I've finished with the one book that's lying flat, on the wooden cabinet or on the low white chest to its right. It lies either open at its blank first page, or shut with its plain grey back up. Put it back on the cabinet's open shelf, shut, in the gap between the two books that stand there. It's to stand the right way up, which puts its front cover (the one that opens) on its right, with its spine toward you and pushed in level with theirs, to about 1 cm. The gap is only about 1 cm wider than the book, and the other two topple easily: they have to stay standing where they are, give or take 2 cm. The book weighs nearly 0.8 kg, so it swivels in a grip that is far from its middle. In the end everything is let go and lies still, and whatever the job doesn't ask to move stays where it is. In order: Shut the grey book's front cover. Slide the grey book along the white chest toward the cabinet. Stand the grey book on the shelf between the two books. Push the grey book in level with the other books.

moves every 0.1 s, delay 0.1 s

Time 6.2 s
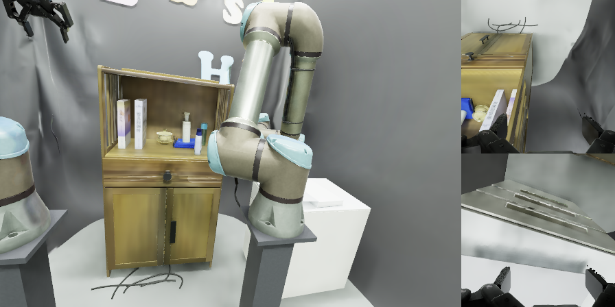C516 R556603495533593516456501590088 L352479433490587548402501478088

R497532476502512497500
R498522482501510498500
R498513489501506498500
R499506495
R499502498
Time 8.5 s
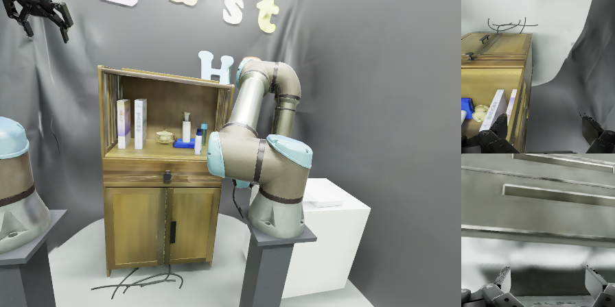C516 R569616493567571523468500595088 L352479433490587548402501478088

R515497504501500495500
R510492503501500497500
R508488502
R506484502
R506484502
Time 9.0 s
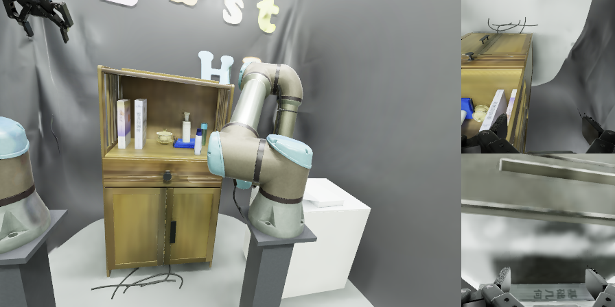C516 R574612494570567524468500595088 L352479433490587548402501478088

R505484502
R506483502
R507484503
R507484503
R507485503
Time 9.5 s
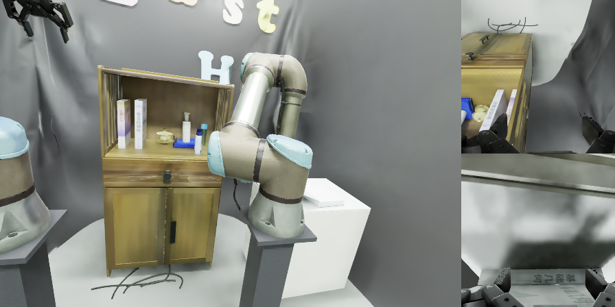C516 R576605495570567524468500595088 L352479433490587548402501478088

R507484502
R507485502
R508486503
R510488504
R512488504
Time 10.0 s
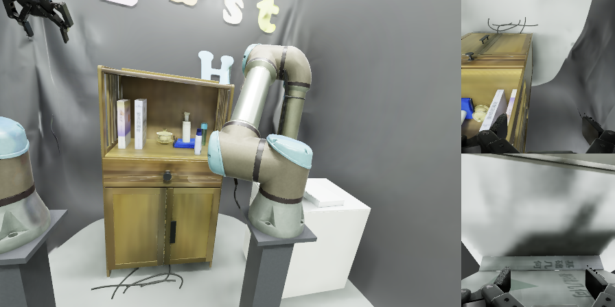C516 R580599496570567524468500595088 L352479433490587548402501478088

R512487504
R512487505
R512487505
R512487505
R509490503
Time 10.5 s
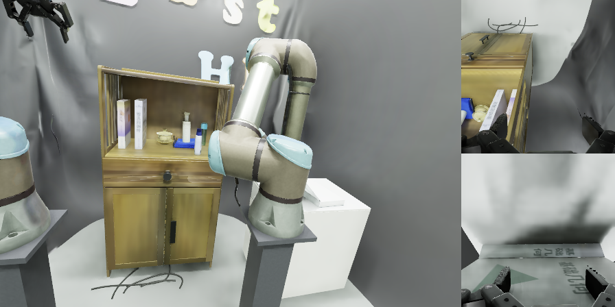C516 R585594498570567524468500595088 L352479433490587548402501478088

R510492504
R512493504
R515491506
R514490506
R514490506
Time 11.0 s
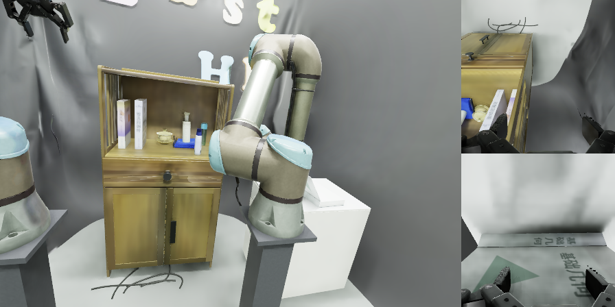C516 R590590499570567524468500595088 L352479433490587548402501478087

R515491505
R515491505
R512493505
R511492505
R512491505
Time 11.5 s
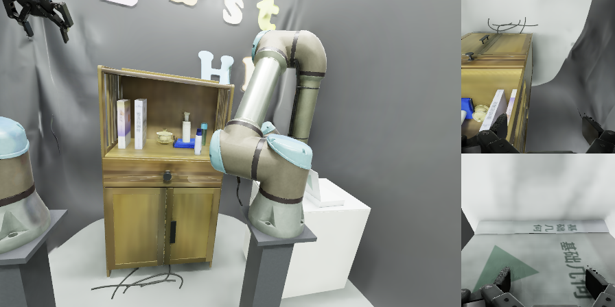C516 R595587501570567524468500595088 L352479433490587548402501478087

R514489505
R514489505
R514489505
R514489505
R514489505
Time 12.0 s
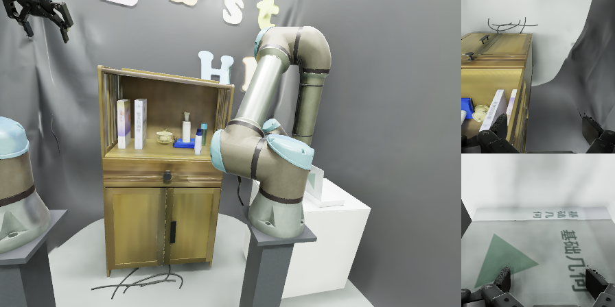C516 R601582503570567524468500595088 L352479433490587548402501478087

R510493504
R510492504
R510490504
R513487504
R510489504
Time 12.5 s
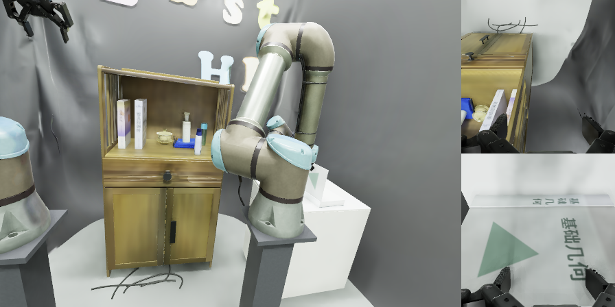C516 R606579505570567524468500595088 L352479433490587548402501478087

R506494502
R503497501
R501499500
R501499501
hold
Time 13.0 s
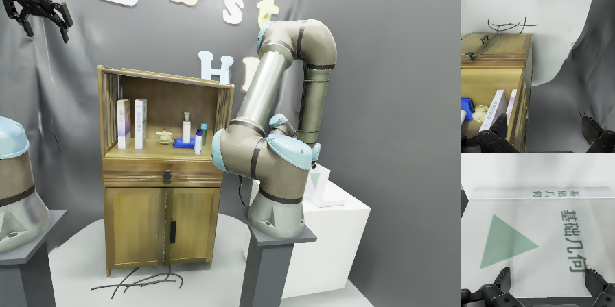C516 R607578505570567524468500595088 L352479433490587548402501478087

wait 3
R505503504499500501500
R518515512496500504500
R536530523493499509500
R554545530491499515500
R565551531491498519500
R571553526492499521500
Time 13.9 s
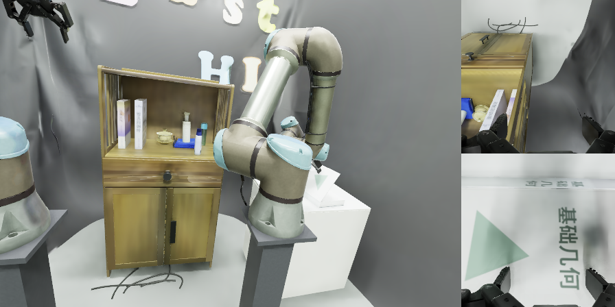C516 R624590515558579518467503594088 L352479433490587548402501478087

R569549518493499522500
R562542511495500520500
R550531505497500517500
R532521501498501511500
R514510499499501505500
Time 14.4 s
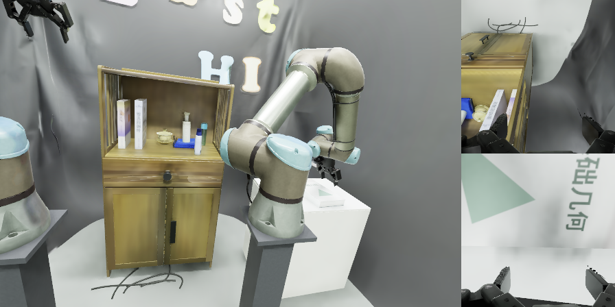C516 R650607520533594512466500594088 L352479433490587548402501478087

R503505499
R500502499
R499502499
R499502499
R500502499
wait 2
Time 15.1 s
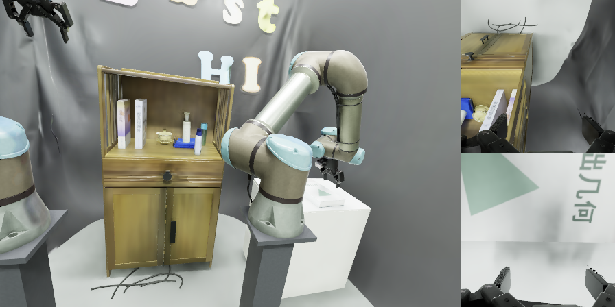C516 R650608520532594512466500594088 L352479433490587548402501478087

hold
hold
R500506499
R500512499
R499516499
R499517499
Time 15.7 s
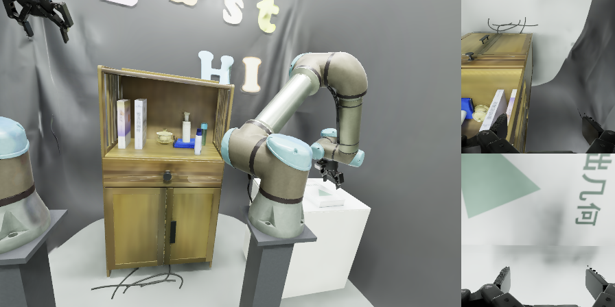C516 R650612520532594511466500594088 L352479433490587548402501478087

R500516499
R500517499
R497513498
R493511498
R487505496
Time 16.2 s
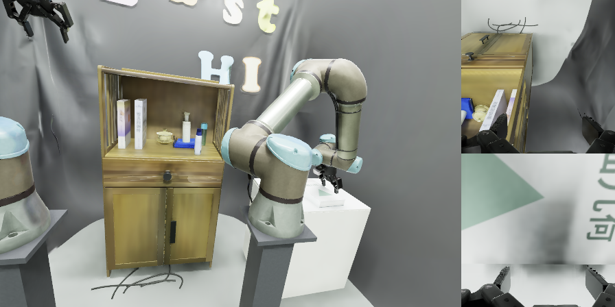C516 R649618519532594512466500594088 L352479433490587548402501478087

R484503495
R486500495
R487498496
R486498495
R483498494
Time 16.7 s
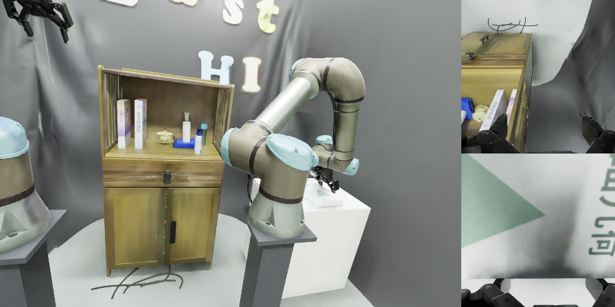C516 R643619517532594511466500594088 L352479433490587548402501478087

R484498494
R484499494
R488499496
R487499496
R486498495
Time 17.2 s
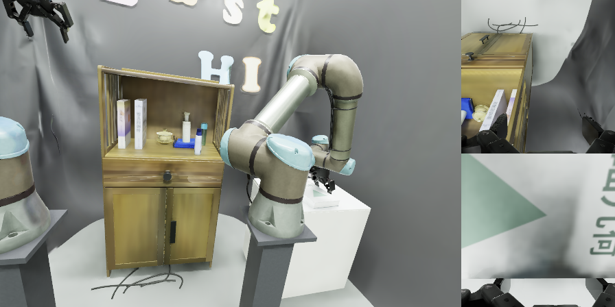C516 R637618514532594511466500594088 L352479433490587548402501478087

R483498493
R484498494500499500500
R484499494
R487499496
R487499495
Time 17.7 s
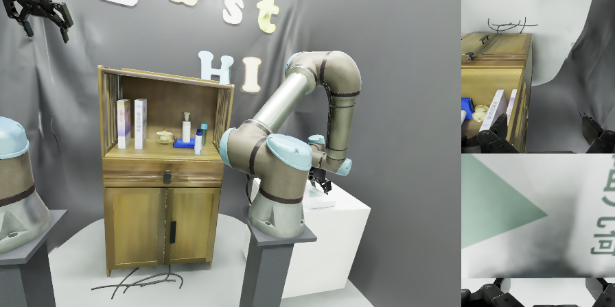C516 R631618511532594512466500594088 L352479433490587548402501478087

R487498495
R483498494
R484498494
R483499494
R488499495500499500500
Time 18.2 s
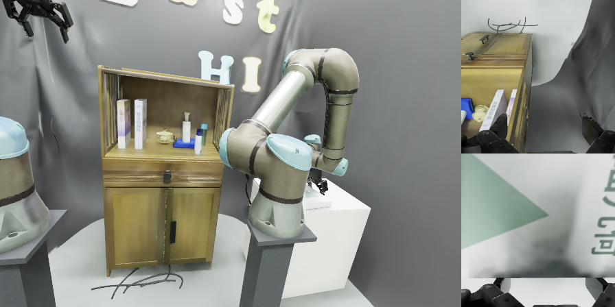C516 R625618508532594512466500594088 L352479433490587548402501478087

R487499496
R487498495
R483498494
R483498494
R483499494
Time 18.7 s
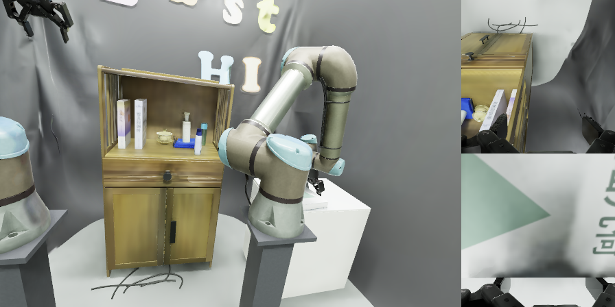C516 R618618505532594512465500594088 L352479433490587548402501478087

R488499495
R488499495
R487498495500499500500
R483499494
R484499494
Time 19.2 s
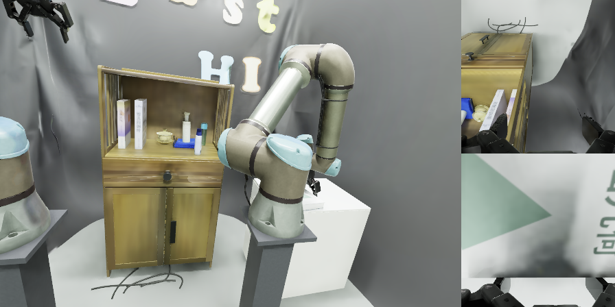C516 R612618503532594512464500593088 L352479433490587548402501478087

R484499494
R487498495
R487498495
R486499495
R484499494500499500500
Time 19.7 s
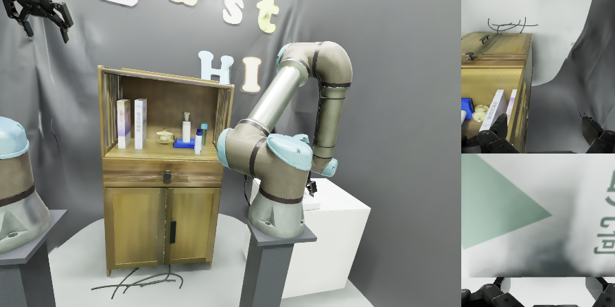C516 R607618500532594512464501593088 L352479433490587548402501478087

R483499494
R484498494
R487499495
R488499495
R487499495
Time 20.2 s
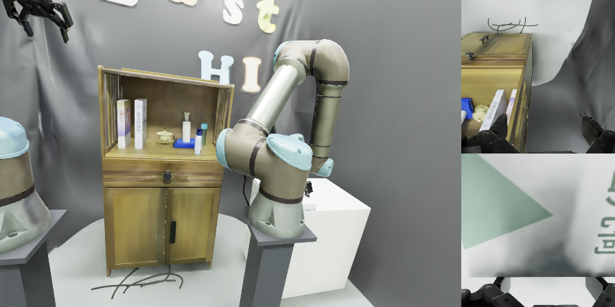C516 R602618498532594512464501593088 L352479433490587548402501478087

R484499493
R485499494500499501500
R486499494
R487499496
R490499497
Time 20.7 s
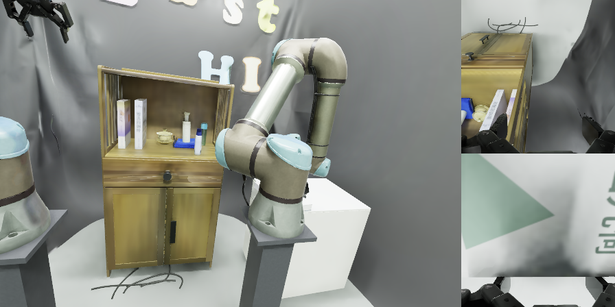C516 R595618495531594512463500593088 L352479433490587548402501478087

R492499498
R492499497
R491499497
R491499497
R492499498
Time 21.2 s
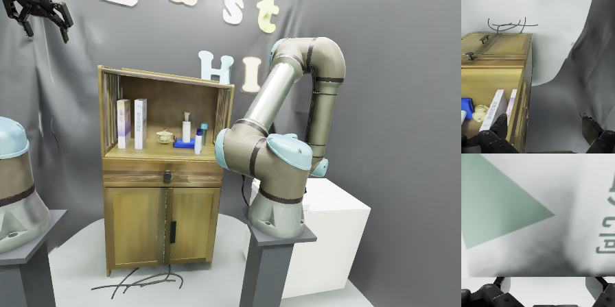C516 R592617494531594512463500593088 L352479433490587548402501478087

R492499497
R493499498
R494499498
R495499499
R496499499
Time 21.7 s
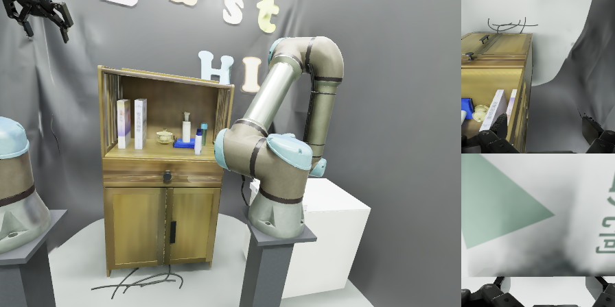C516 R590617493531594512463500593088 L352479433490587548402501478087

R496499499
R496499499
R495499499
R496499499
R496499499
